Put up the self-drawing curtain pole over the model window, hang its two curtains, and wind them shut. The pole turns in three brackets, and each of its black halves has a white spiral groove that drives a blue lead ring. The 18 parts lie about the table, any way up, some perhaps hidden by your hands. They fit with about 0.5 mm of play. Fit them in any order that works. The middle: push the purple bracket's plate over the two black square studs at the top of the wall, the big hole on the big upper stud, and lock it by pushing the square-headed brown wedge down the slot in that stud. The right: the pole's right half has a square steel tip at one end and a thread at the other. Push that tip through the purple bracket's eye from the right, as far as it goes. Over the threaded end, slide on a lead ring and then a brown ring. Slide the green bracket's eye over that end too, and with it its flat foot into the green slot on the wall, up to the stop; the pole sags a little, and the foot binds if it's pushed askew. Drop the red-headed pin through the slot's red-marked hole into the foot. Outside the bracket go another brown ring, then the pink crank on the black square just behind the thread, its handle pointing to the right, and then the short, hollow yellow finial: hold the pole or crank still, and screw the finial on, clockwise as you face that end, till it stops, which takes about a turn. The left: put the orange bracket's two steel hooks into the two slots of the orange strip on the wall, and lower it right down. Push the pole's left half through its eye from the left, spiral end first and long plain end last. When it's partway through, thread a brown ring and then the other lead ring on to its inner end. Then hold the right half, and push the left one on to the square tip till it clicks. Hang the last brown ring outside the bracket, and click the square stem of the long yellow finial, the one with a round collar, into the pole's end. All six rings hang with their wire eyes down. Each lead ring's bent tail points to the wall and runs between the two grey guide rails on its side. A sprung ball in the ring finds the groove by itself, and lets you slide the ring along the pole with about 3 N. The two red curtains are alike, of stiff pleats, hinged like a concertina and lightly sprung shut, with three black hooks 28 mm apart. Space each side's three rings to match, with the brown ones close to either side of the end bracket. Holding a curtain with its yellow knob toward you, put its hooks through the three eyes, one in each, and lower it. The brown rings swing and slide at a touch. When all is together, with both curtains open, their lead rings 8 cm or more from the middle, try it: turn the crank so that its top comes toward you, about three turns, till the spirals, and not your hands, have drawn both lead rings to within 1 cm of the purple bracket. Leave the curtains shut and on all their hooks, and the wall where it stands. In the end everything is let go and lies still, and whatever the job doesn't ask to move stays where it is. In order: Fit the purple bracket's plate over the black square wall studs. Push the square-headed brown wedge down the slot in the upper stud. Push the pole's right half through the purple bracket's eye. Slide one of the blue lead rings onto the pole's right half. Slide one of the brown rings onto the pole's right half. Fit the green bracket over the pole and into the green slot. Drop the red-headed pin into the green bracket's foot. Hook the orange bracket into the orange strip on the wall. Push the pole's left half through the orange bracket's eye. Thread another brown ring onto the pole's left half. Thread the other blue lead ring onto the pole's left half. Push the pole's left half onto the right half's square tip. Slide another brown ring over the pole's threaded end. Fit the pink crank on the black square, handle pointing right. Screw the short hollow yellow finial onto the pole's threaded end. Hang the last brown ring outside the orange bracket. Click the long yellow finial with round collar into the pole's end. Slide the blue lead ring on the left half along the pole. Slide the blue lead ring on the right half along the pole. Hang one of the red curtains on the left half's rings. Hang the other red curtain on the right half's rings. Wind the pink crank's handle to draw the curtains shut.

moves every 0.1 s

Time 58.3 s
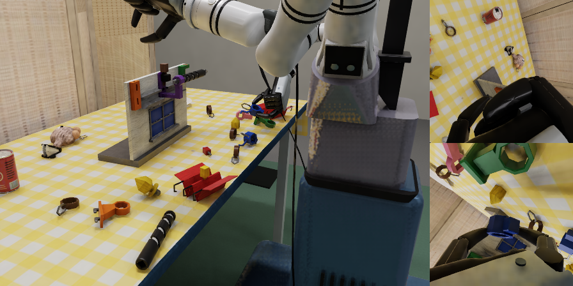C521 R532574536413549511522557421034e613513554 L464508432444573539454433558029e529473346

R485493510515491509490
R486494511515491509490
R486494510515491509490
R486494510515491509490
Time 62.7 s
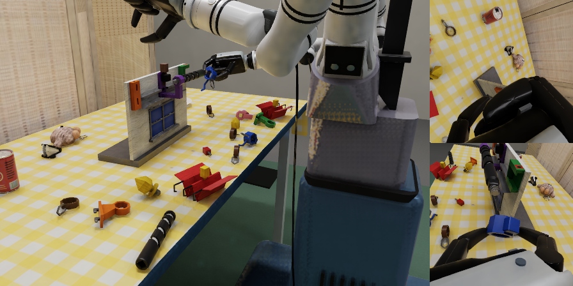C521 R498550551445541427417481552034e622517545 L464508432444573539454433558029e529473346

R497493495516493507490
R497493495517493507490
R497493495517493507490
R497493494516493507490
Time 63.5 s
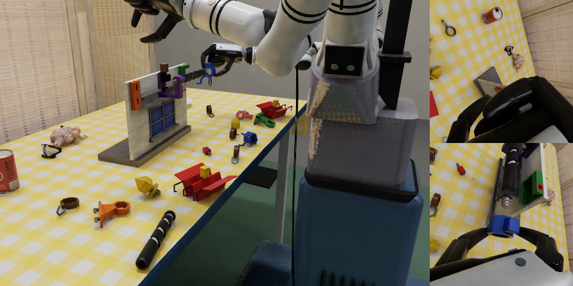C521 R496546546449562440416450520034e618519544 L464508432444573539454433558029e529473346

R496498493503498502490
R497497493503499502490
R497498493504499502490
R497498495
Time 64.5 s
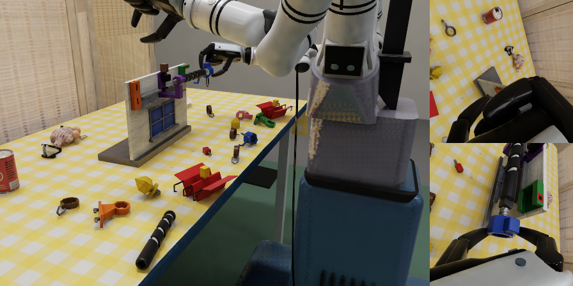C521 R494546542447563444418445515034e617522541 L464508432444573539454433558029e529473346

R496499492501501504490
R497499492
R497499492
R497501493
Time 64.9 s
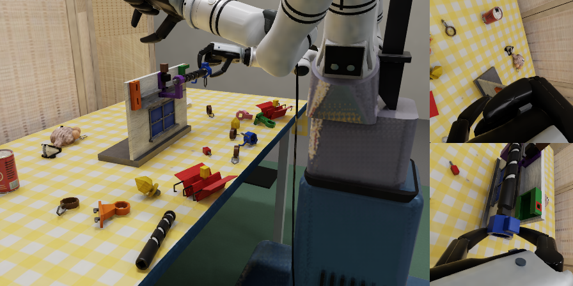C521 R493545539445562445420443516034e617524538 L464508432444573539454433558029e529473346

R497501494
R498500494e499499503
R498500493e499499503
R498500494
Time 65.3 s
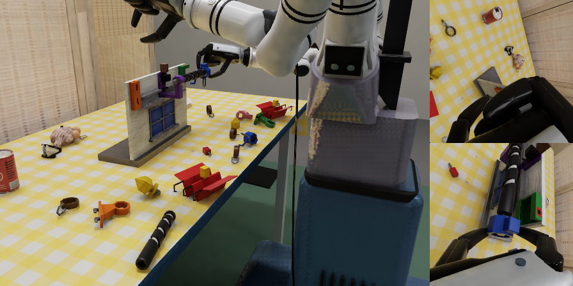C521 R492545537445563445420443516034e617524538 L464508432444573539454433558029e529473346

R498500497
R498499498
R499499498
hold
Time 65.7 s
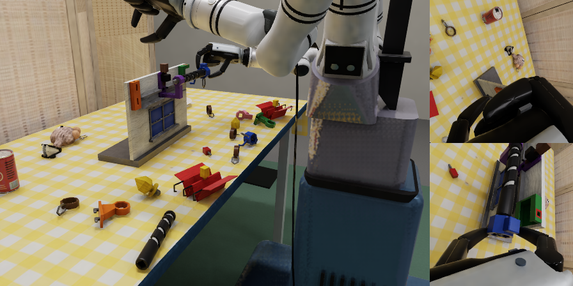C521 R492545536445562445419443515034e616524538 L464508432444573539454433558029e529473346

hold
hold
R498500496
R497500493
R497500491
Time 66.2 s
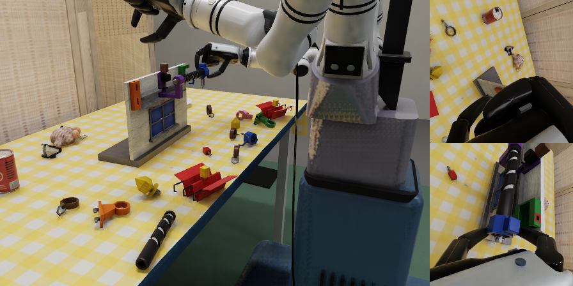C521 R491545535445562444420443516034e616525537 L464508432444573539454433558030e529473346

R497500492
R496500490
R495500487
R495500485
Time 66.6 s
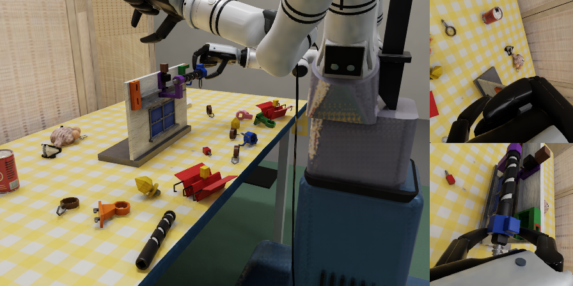C521 R490545530445562445420443516034e615526534 L464508432444573539454433558030e529473346

R495500485e497503497
R494500485e497502497
R494499483
R495499485
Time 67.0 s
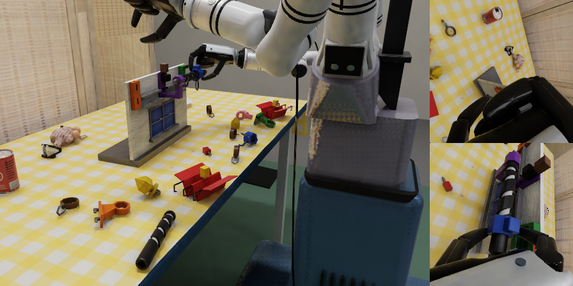C521 R487545524445562445420443516034e614528532 L464508432444573539454433558030e529473346

R496500488
R497500491
R498500494
R498500495
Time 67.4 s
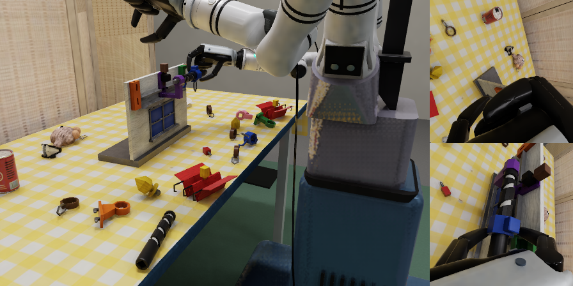C521 R486545521445562445420443516034e613529530 L464508432444573539454433558030e529473346

R498500494
R497499492
R497500492e498500502
R498500494e498499504
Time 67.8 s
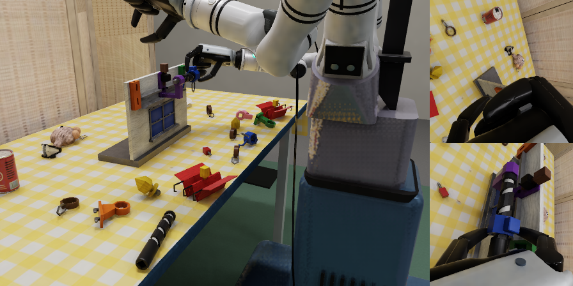C521 R485545519444563445420442516034e613529529 L464508432444573539454433558030e529473346

R500500496
hold
hold
hold
R500500499500499500514
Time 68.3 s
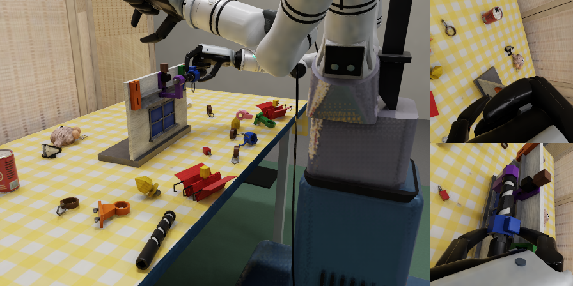C521 R485545518445562444419443516034e612529530 L464508432444573539454433558030e529473346

R500500499500499500507
hold
hold
hold
hold
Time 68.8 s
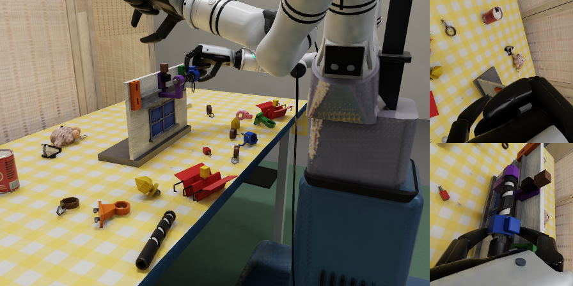C521 R485545518445562444419443515034e612529530 L464508432444573539454433558030e529473346

R500499501500500500515
R501499501500500500515
R501499501500500500508
hold
